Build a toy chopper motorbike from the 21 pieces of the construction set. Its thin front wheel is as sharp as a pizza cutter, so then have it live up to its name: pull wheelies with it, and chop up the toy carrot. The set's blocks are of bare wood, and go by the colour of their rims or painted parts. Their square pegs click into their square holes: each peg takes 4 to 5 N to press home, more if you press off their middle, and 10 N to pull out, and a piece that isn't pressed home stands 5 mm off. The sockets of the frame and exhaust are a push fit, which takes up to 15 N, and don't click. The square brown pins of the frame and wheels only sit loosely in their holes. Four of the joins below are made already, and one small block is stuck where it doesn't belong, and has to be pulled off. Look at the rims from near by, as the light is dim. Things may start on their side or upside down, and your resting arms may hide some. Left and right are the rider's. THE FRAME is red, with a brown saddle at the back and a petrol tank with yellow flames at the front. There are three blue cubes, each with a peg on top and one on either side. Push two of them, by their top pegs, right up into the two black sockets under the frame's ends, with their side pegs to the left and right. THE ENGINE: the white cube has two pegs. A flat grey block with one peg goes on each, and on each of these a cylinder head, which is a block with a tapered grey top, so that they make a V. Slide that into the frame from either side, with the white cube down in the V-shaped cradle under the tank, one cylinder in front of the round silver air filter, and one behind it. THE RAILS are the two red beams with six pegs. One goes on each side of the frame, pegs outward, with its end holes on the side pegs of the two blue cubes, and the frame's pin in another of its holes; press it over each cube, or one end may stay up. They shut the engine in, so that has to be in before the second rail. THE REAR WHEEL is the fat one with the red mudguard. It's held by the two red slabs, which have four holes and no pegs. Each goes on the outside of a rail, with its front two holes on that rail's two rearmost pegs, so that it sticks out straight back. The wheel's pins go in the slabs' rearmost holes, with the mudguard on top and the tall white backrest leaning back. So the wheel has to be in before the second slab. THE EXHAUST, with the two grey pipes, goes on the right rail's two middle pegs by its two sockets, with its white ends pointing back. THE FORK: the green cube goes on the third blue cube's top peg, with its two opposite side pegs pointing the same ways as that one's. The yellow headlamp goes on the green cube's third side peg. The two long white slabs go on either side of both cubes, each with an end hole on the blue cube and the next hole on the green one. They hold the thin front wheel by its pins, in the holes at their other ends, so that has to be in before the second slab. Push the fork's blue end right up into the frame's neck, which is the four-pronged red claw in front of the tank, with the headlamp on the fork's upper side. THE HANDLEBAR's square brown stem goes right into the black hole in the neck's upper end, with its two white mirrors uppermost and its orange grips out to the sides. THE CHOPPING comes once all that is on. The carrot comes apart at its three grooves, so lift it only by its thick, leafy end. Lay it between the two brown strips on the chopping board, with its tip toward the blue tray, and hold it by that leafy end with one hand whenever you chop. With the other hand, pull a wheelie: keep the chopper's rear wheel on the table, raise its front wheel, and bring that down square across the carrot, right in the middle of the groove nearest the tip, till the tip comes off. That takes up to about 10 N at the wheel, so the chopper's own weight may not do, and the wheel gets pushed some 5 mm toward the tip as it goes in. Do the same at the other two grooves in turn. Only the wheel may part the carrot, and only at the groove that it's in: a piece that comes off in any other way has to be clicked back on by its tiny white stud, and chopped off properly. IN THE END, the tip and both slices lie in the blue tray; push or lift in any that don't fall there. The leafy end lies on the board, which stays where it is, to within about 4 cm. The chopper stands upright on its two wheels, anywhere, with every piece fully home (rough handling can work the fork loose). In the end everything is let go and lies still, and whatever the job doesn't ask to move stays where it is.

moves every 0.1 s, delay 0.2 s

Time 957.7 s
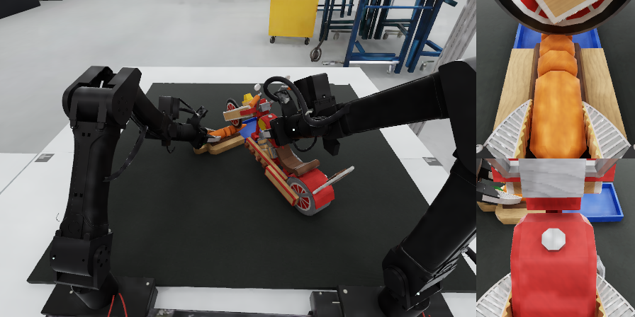C541 R524604397458557571585498552042 L481634431575546548554500416034

R503478501508501506490 L506498505
R503479501507501506490 L506499505
R504480500507501505490 L506500505
R504482500506502505490 L506500505
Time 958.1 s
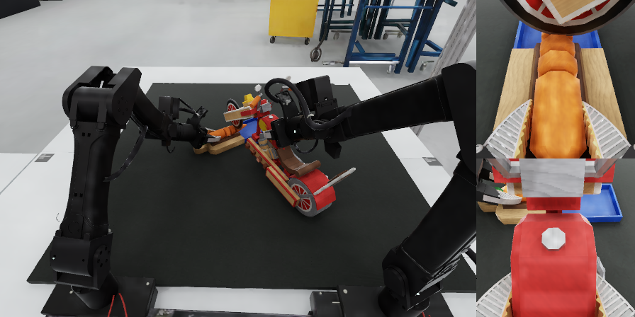C541 R524604396458556571586498552042 L481634431575546548554500416034

R505483500506502505490 L506500505
R504484499505502505490 L506500505
R504484499505502505490 L506500505
R504485499504502504490 L506499505
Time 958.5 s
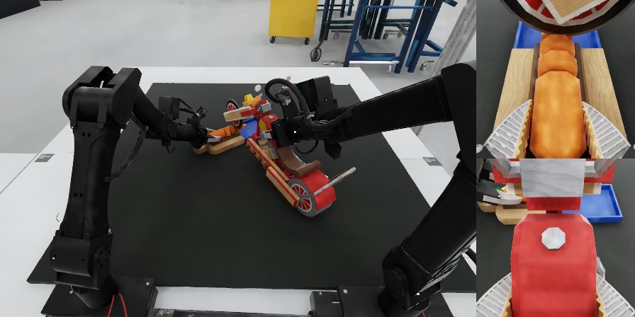C541 R524604396458556572586498552042 L481634431575546548554500416034

R505486498504502504490 L506500505
R505486498504502504490 L506500505
R505486498504502504490 L506500505
R505486498504502504490 L506500505
R505486498504502504490 L506500505
R504486500504501504490 L506500504
R501486502504501504490 L506500504
R500486504504501504490 L506500504
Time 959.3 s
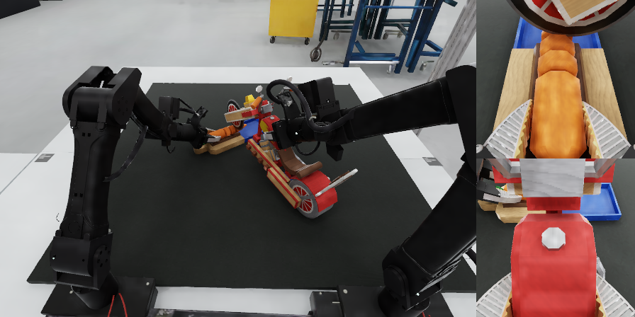C541 R525604395458556572586498551042 L481634431575546548554500416034

R499486504504501504490 L506500504
R499486504504501504490 L506500504
R499486504504501504490 L506500504
R499486504504501504490 L506500504
R499486504504501504490 L506500504
R499486505504501503490 L506500504
R499486505504501503490 L506500504
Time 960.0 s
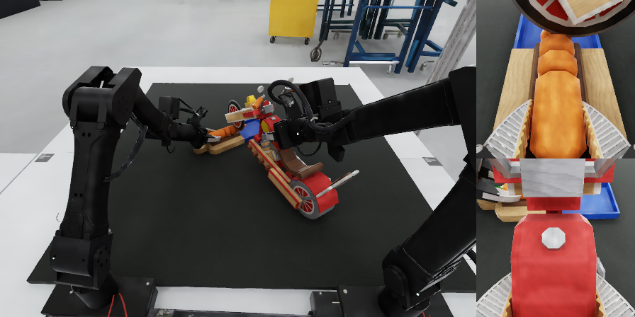C541 R525604395459556572586499551042 L481634431575546548554500416034

R499487505505500502490 L506500504
R499487505505500502490 L506500504
R497484506506500502490 L505500503
R496483506507500503490 L503499503499500500490
R495476508510500504490 L503499502
R494470510513500506490 L502498501
R493466511514500506490 L502498501
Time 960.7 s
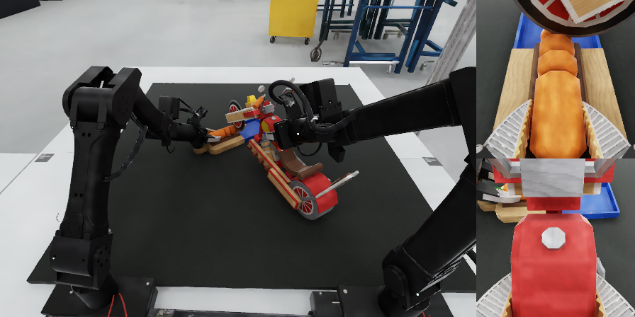C541 R525604395459555572586499550042 L481634431575546548554500416034

R492462513515499507490 L502497502
R491461513515499507490 L502496501
R492461513516499507490 L502495502
R492462512515499507490 L503495502
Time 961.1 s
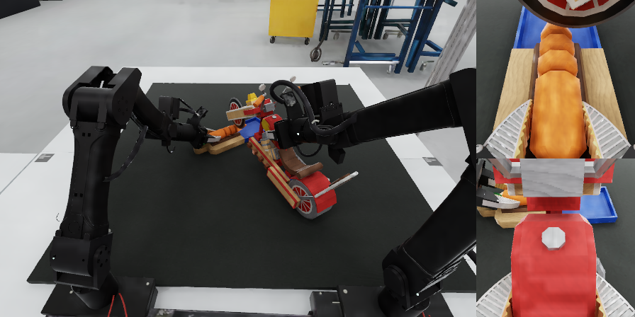C541 R525603395458553574587499549042 L481634431575546548554500416034

R493464512514499506490 L503494502
R493466511513500505490 L504494503
R494467510512500505490 L504494503
R494468510512500504490 L505494504
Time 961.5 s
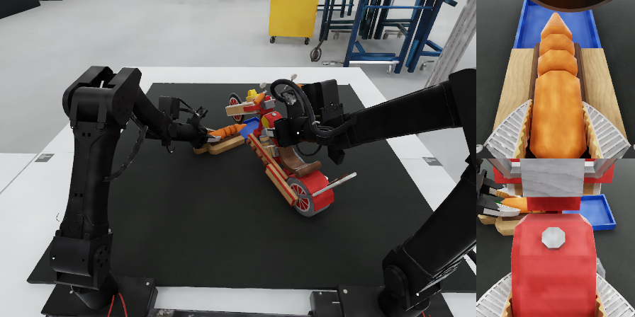C541 R525602396458550576587499549042 L481634431575546548554500416034

R494469510511500504490 L507494505
R494470510511499504490 L507494505
R494471509511499504490 L507494505
R494472509510499504490 L507495505
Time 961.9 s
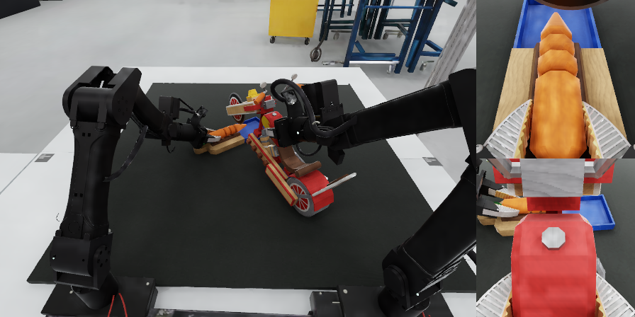C541 R525602396458549576587500548042 L481634432575546548554499416034

R495473509510499504490 L507495505
R495474509510500504490 L507495505
R495475508510500503490 L507496505
R495476508509500503490 L507497505
R495477508509499503490 L505497504
R494478507508499503490 L504498503
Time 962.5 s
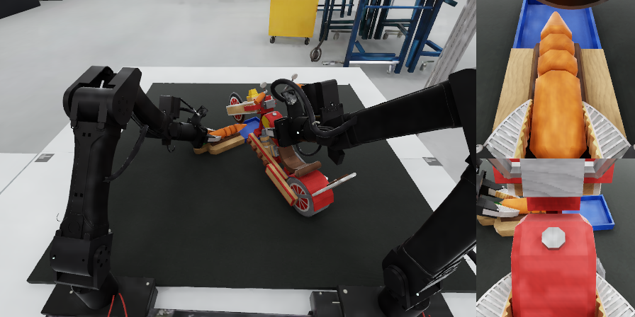C541 R525602396458549576588500548042 L482634432575546548554498416034

R495479507508499503490 L504498503
R495480507508499503490 L504498503
R495481506508499503490 L504498503
R495481506507499502490 L504498503
R495481506507499502490 L504498503
R495482506507499502490 L504498503
R495482506507499502490 L504498503
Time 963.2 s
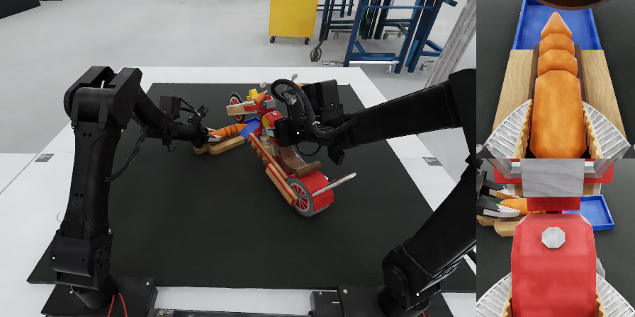C541 R525602396458549576588500548042 L482634432575546547554498416034

R495481506507499502490 L504498503
R495482506507499502490 L504498503
R495481506507499502490 L504498503
R495482506507499502490 L503498503
R495481506507499502490 L503498503
R495481506507499502490 L504498503
R495481506507499502490 L505491506503501499490
R495482506507499502490 L507484509506501498490
R495482506507499502490 L508478510508502498490
R495482506507499502490 L508473511509502497490
R495482506507499502490 L508473512509502497490
R495482506507499502490 L508472512509502497490
R496482506507499502490 L507472512510502497490
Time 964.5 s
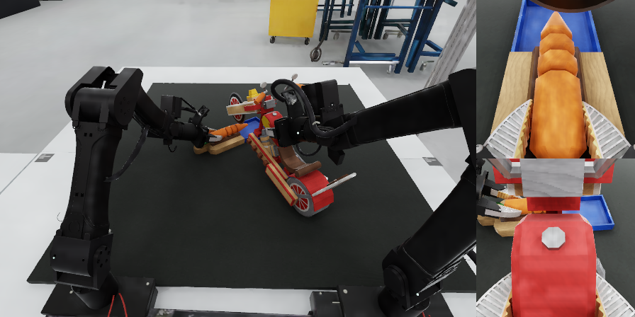C541 R525602396458549576588500548042 L483634432575546547554498416034

R496482506507499502490 L506472512510502497490
R497484506506499502490 L505473512509501497490
R497485505505499502490 L505474511509501498490
R497486504505499501490 L504476510508501498490
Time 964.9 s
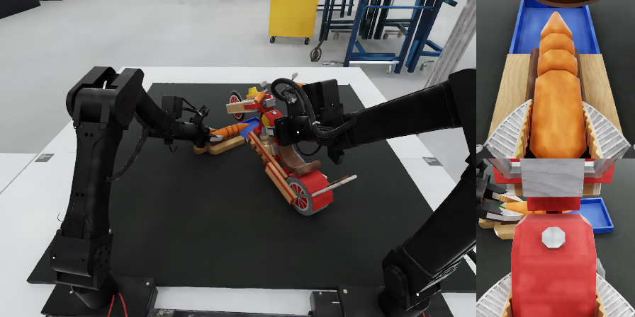C541 R525601397458548577588499548042 L483634432576546547554498416034

R497487504505499501490 L504478509508501498490
R497487504505500501490 L503481508507501498490
R497487504505500501490 L502484507506501499490
R498487504505500501490 L501486506505500499490
R498487505505499501490 L501488506504500499490
R498487505505499501490 L501490505503500499490
R498487504505499501490 L501490505503500499490
R497487504505499501490 L501490505503500499490
R497487504505499501490 L501490505504500499490
R497487504505500501490 L501490505504500499490
R498487504505500501490 L501490505503500499490
R498487504504500501490 L501490505503500499490
R498488504504499501490 L501490505503500499490
R498488504504499501490 L501490505504500499490
R498488504504499501490 L501490505504500500490
R497488504504499501490 L501490505504500500490
R497488504504499501490 L501490505504500500490
R497488504504499501490 L501490505504500500490
R497488504504499501490 L501490505504500500490
R497488504504499501490 L501490505504500500490
R497488504504499501490 L501491505503500500490
R497488504504499501490 L501491505503500500490
R497488504504499501490 L501491505503500499490
R498489504504500501490 L500491505504500499490
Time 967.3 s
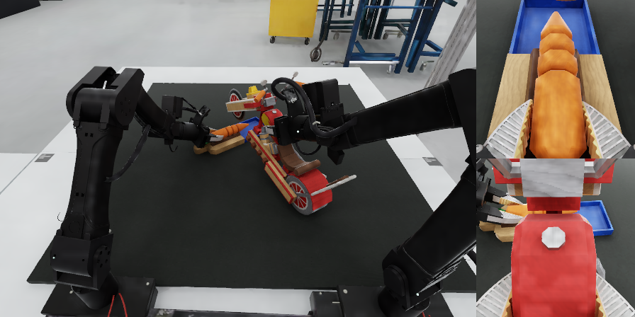C541 R525600397458547578588500548042 L484634432576546547554497416034

R498489504504500501490 L500491505504500499490
R498489504504500501490 L500491505504500500490
R499490504504500501490 L500491505504500500490
R499490503503500501490 L500491505504500499490
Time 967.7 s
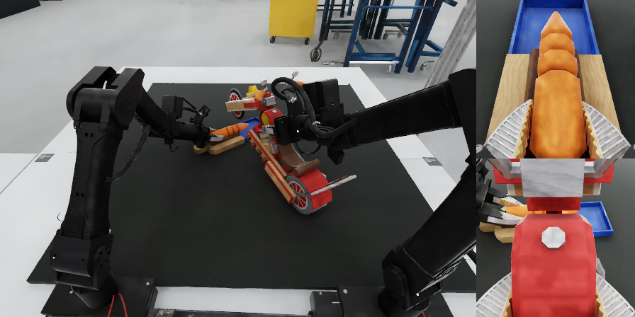C541 R525600397458547578588499548042 L484634432576546547554497416034

R499490503503500501490 L500491505504500499490
R499491503503500500490 L500491505504500499490
R499491503 L500491505504500499490
R499494503502500500490 L500493504503500500490
R500498503501500499490 L499496503502500500490
R500501502499500498490 L499498502501500500490
R500505502498500498490 L499501501500500500490
R500508502496500497490
R501512501495500496490 L499501502
R501515501493500495490 L499501502
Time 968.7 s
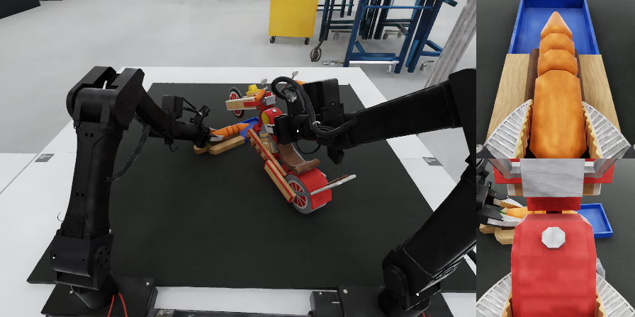C541 R525599397458546578588499548042 L484634432576546547554497416034

R501519500492500495490 L499501502
R501523499491500494490 L499501501
R502526499490500494490
R502531497489500493490
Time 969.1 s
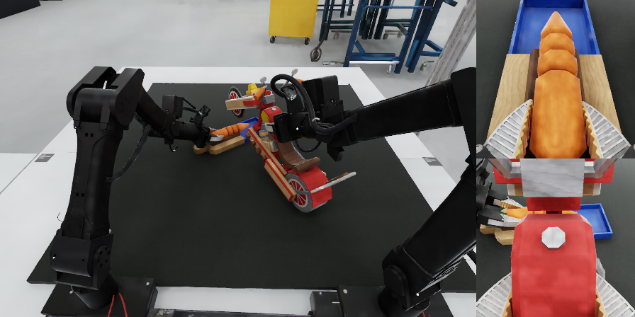C541 R525599398458547577588499548042 L484634432576546547554497416034

R503535496488500493490
R504538493487500492490
R505539492486501492490
R506539491486501492490
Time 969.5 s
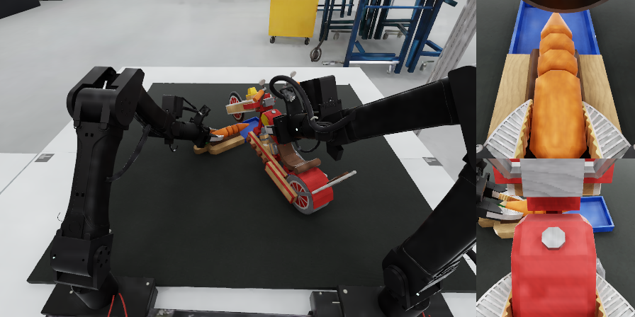C541 R525602397459552575588500548042 L484634432576546547554497416034

R506538491487501492490
R505536491487500493490
R506539489486500492490
R506541488485500492490
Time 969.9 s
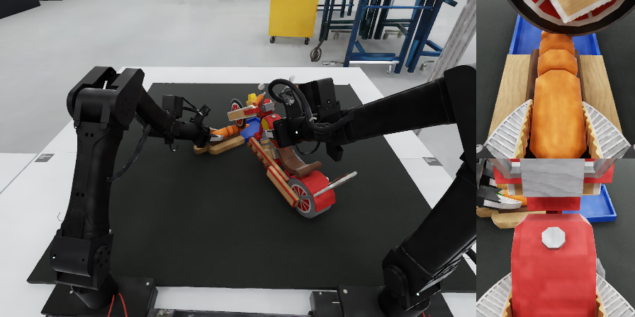C541 R525604396460554574588500548042 L484634433576546547554497416034

R507544487484501491490
R507544487484500492490
R508546485484500491490
R508546484483500491490
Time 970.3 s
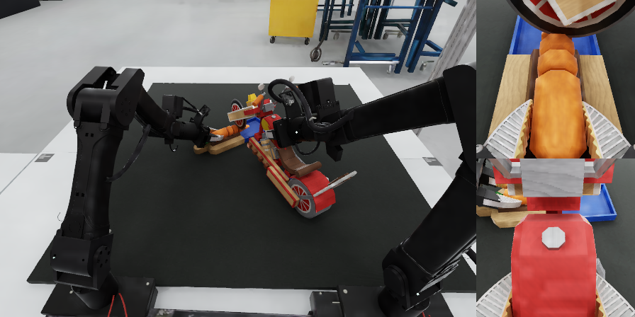C541 R526605397460555573588500548042 L484634433576546547554497416034

R508546484484501491490
R508545484484501491490
R508544485485500492490
R506543485485500492490
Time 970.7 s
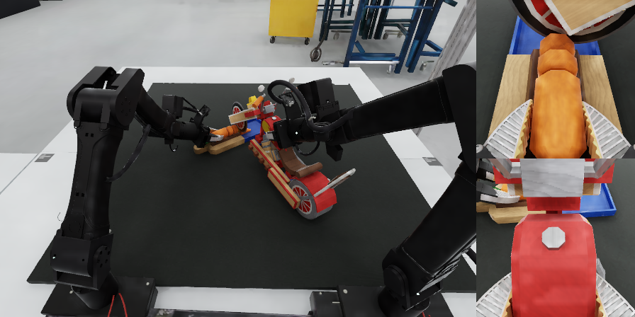C541 R526605396461557573588500548042 L484634433576546547554497416034

R506542486486500493490
R506542486486500493490
R506542486486500493490
R506542486486500493490
R506542486486500493490
R506542486486500492490
R507542486486500492490
R507540486486500493490
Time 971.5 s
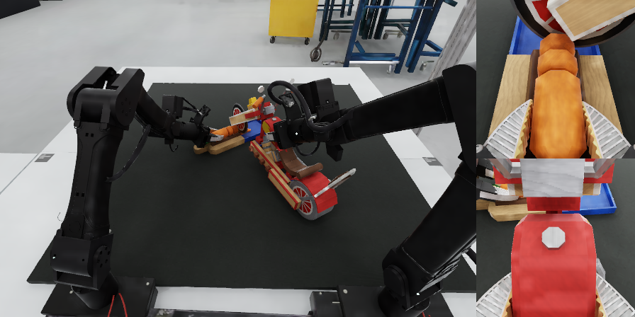C541 R526606396461558572588500548042 L484634433576546547554497416034

R506536486487500493490
R506536486487500493490
R506536486487500493490
R506536486487500494490
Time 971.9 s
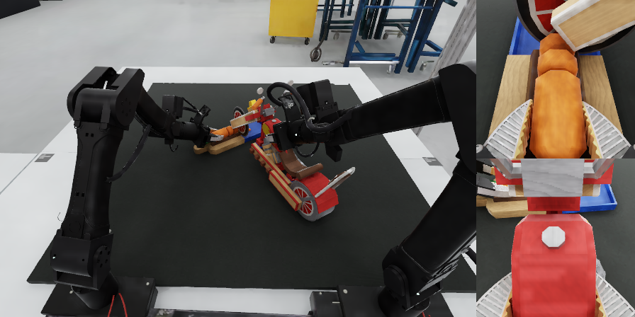C541 R526607396462558572588499547042 L484634433576546547554497416034

R506536486487500494490
R506536485487500494490
R506536485487500494490
R506536485487500494490
R506536485487500494490
R506536485487500494490
R506536485487500494490
R506535485487500494490
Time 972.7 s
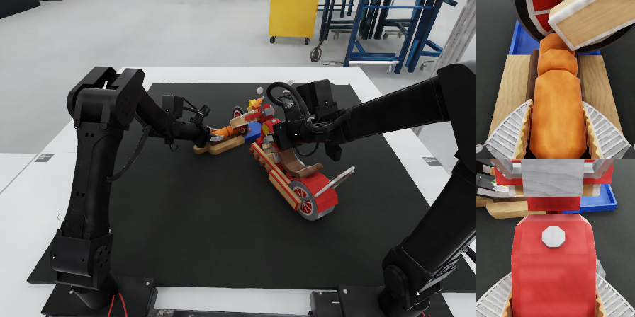C541 R526607396462559571588499547042 L484634433576546547554498416034

R507534484488500494490
R507533483488500494490
R508533482488500494490
R508533482488500494490
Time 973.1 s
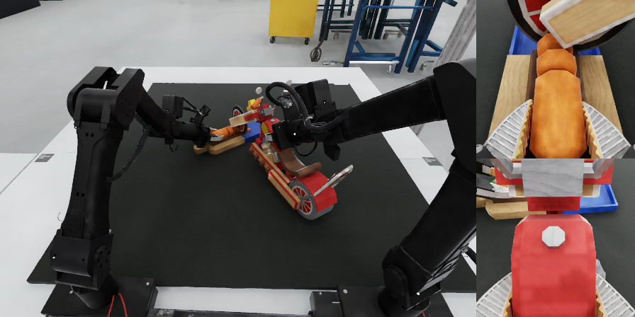C541 R526607397462559572588499547042 L484634433576546547554498416034

R505521489492500496490
R502508495497500498490
R500493501502500501490
R497479506508500504490
R496470508512500506490
R495461511515500507490
R495457510517500508490
R495453510519500509490
R494450510520500510490
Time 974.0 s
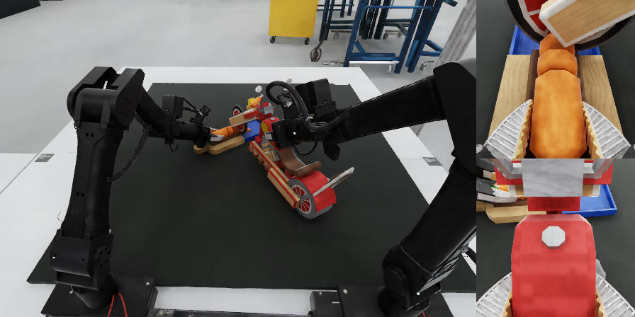C541 R525606398461557573588499547042 L484634433576546547554498416034

R495448510521500511490
R496450508521500510490
R497451507520500510490
R498454505518500509490
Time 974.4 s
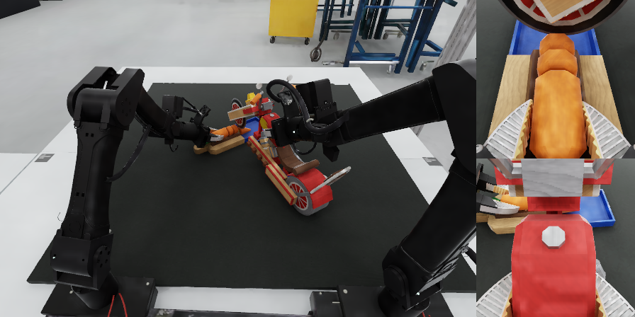C541 R524603399460551576588499547042 L484634433576546547554498416034

R498457503517500509490
R499461502515500508490
R499463502514500507490
R499465501513499506490
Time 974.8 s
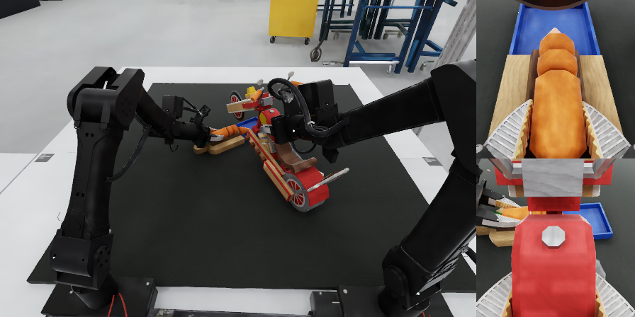C541 R524601400459546579588499547042 L484634433576546547554498416034

R499466501512499506490
R499467500512499506490
R499468500511499506490
R499470499511498505490
R498471498510498505490
R498472498510498505490
R498474497509498505490
R498475497509497504490
R498476497508497504490
R498477496508497504490
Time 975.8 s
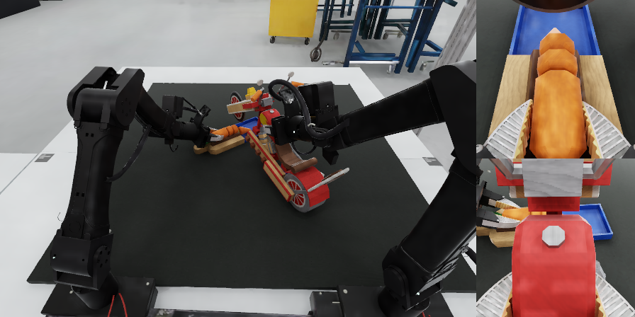C541 R524602400459546579588499547042 L484634433576546547554498416034

R498478496507498504490
R498478497508498504490
R498478497508498504490
R498477497508498504490
R498477497508498504490
R498477497508498504490
R498476497508498504490
R498476498508498504490
R498476498508498504490
R497475499508498504490
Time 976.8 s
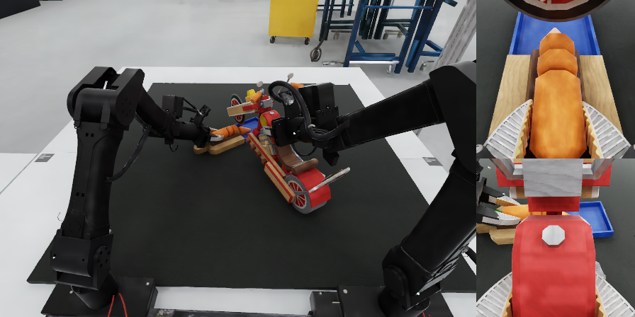C541 R524603399459546578588499547042 L484634433576546547554498416034

R497475499508498504490
R497474499508498504490
R497474499508498504490
R497474499508498504490
R496469502512498506490
R494464505515497507490
R494465505515498507490
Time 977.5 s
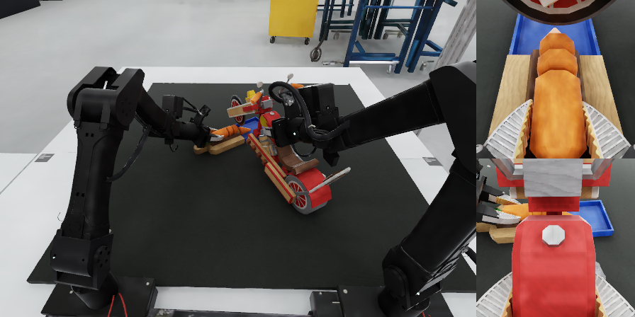C541 R524603399458546578588499547042 L484634433576546547554498416034

R494467505513498506490
R496471504511498505490 L500498501
R496473504510499505490 L501496502501500500490
R497475503509499504490 L501493503502501499490
